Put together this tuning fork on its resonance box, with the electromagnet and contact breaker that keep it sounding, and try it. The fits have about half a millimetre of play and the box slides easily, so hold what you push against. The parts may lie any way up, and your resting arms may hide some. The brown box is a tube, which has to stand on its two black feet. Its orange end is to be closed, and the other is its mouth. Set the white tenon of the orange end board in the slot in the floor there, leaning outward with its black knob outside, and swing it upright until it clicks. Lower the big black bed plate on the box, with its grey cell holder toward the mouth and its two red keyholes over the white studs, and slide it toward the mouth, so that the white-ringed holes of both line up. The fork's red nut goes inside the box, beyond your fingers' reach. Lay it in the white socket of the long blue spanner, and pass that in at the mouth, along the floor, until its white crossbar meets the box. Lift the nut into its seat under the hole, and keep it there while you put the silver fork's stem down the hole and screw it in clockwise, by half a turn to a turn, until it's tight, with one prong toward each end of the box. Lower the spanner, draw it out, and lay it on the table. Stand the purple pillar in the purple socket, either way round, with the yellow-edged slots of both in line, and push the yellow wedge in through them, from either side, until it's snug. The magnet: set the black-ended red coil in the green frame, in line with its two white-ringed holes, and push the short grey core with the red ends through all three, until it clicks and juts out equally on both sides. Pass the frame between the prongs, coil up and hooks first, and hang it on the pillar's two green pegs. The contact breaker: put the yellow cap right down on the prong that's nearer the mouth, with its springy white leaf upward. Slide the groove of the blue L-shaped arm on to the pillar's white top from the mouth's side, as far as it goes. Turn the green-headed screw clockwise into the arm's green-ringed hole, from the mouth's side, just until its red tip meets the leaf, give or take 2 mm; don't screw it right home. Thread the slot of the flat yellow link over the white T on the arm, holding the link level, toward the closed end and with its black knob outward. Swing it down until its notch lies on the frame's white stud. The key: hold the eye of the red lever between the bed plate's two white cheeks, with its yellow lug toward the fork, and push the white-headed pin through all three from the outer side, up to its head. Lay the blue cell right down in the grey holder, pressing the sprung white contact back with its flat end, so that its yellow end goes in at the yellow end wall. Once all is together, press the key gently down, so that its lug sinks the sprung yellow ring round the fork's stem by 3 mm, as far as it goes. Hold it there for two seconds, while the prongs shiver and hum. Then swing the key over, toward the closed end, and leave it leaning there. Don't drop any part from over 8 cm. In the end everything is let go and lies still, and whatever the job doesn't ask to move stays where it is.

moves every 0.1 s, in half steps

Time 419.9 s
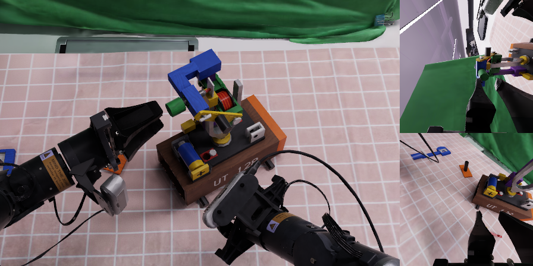C560 R508690326452568555560480577042 L485654343586499551494599512031

R503530482494460468500
R505534486492460467500
R505538486492458467500
R507536487490458467500
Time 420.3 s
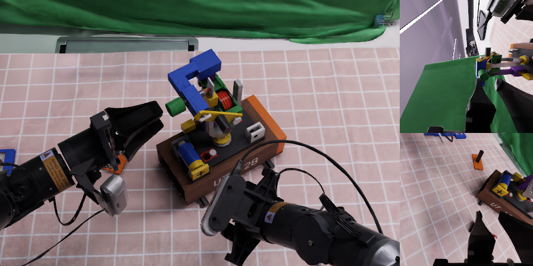C560 R509694325453577543539474588042 L485654343586499551494599512031

R509536487490460467500
R513534489492460467500
R515532491492460467500
R520530493490460467500
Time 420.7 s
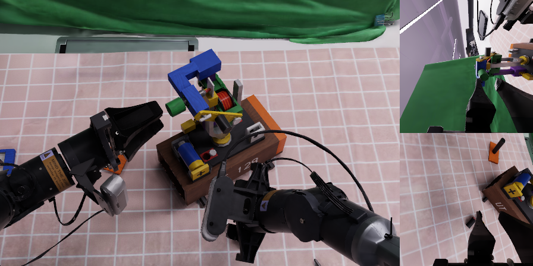C560 R510697325459585532515472595042 L485654343586499551494599512031

R522528494490460467500
R524526494490460467500
R528524496489460465500
R530520498487462465500
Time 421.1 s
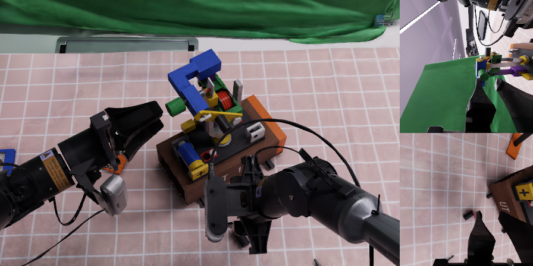C560 R512700326468592521491475596042 L485654343586499551494599512031

R534518500487462465500
R536516499487462465500
R538516499487462465500
R540512501487464465500
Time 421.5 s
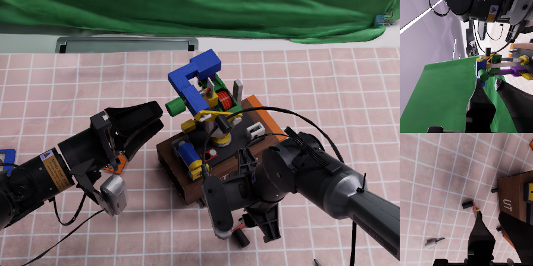C560 R516701329481597513468482593042 L485654343586499551494599512031

R538510499488468467500
R534508498488474473500
R532510494488480479500
R529512492489484481500
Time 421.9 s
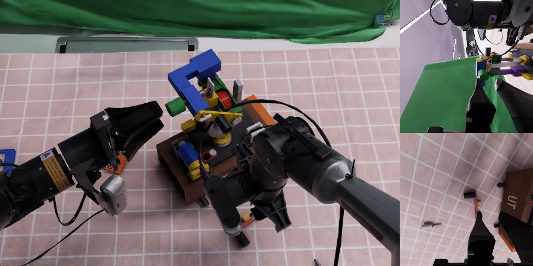C560 R520701330491599508454489588042 L485654343586499551494599512031

R527512492489484483500
R527512492489484483500
R528510494491484483500
R522508492491490487500
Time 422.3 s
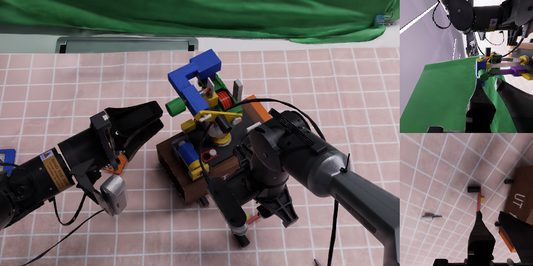C560 R523702331497600505447495585042 L485654343586499551494599512031

R515506491493494490500
R511506489493496492500
R509506489494498494500
R509506489494498494500
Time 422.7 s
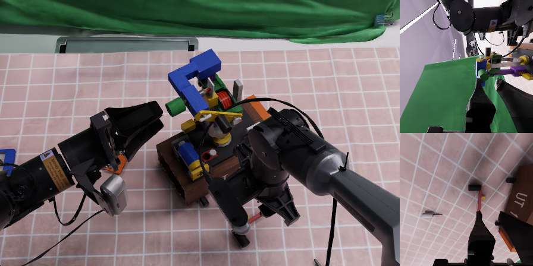C560 R524702331499600504446496584042 L485654343586499551494599512031

R509506489494498494500
R507506489496498494500
R506504494
R502502496
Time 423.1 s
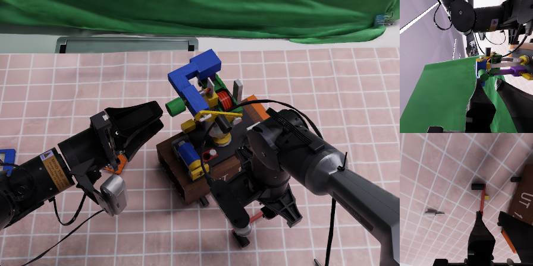C560 R525703330501600502445499584042 L485654343586499551494599512031

hold
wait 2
R500514498498500500494
R502526500498500500494
R502536500500500500493
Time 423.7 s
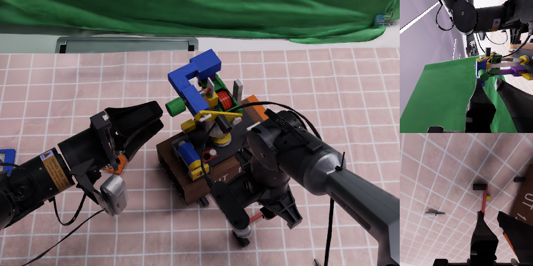C560 R525705329502600501445501584036 L485654343586499551494599512031

R500540500500500502495
R500528502
R500524502
R500524502
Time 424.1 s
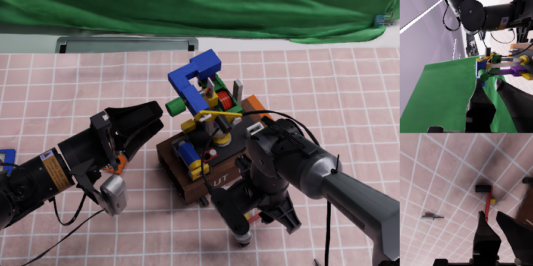C560 R525709329502600501445501583033 L485654343586499551494599512031

R498524504
R500524504
R500520502
R500520502
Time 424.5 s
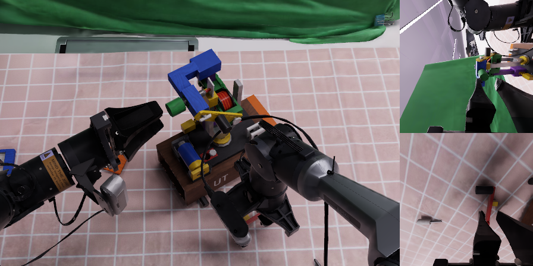C560 R525712329502600501445501583033 L485654343586499551494599512031

R500522502
R500520502
R500514502
R500508502
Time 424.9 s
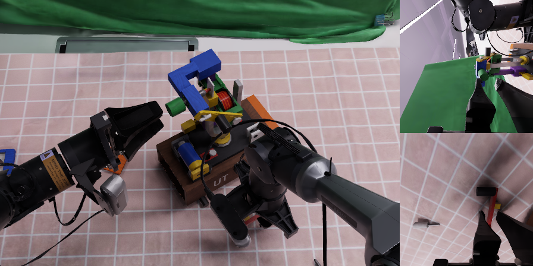C560 R525714329502600501445501583033 L485654343586499551494599512031

R500506502
R502504502
R502504502
hold
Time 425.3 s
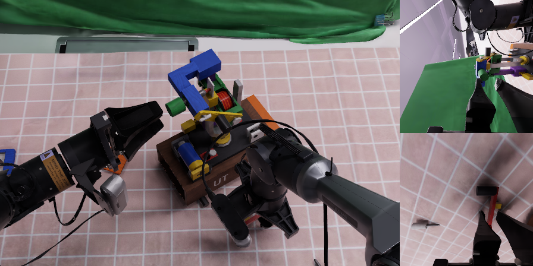C560 R526715329502600501445500584033 L485654343586499551494599512031

hold
hold
hold
R500500500500500500468
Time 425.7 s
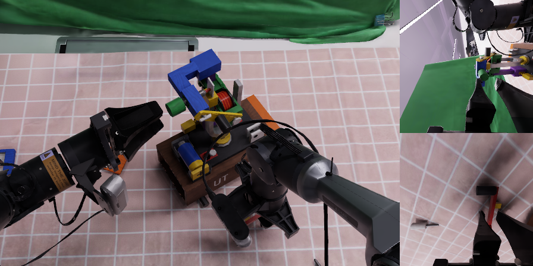C560 R526715330502600501445500584025 L485654343586499551494599512031

R500500500500500500468
R500500500500500500483
hold
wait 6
R498486498 L500500500500500500508
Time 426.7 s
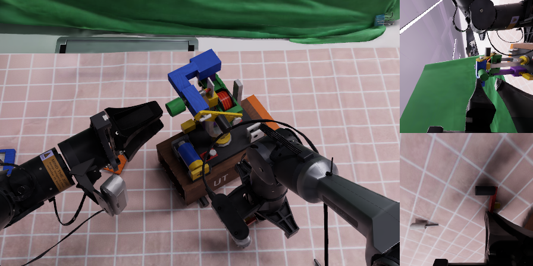C560 R526715330501600501445500584005 L485654343586499551494599512033

R498470498 L498500500500500500508
R496442498504502502496 L500500500
R496414498508506503496
R492422503510506503496
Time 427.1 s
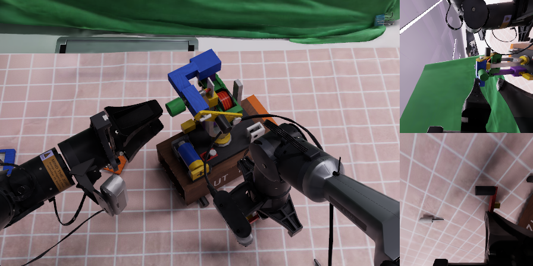C560 R526709329501600502446499584005 L485654343586499551494599512038

R492418501517512507496 L504494472508498503500
R491412493521516509496 L508486443517498507500
R493410490525518508496 L509484433523496506500
R495412486525520510496 L519494430523498510500
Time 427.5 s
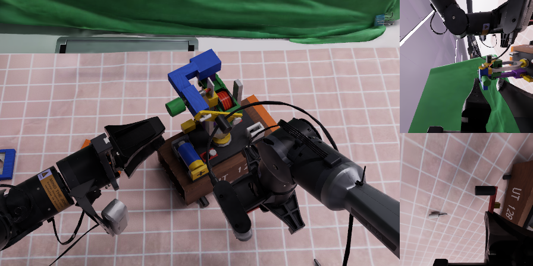C560 R525696328497599512454488588005 L487651334586497550491597521038

R495416484525520512496 L527508432523498514500
R495420484525518512496 L531516432523500518500
R493418486525518516496 L533522433524502520500
R491414487528518520496 L533524433524504520500
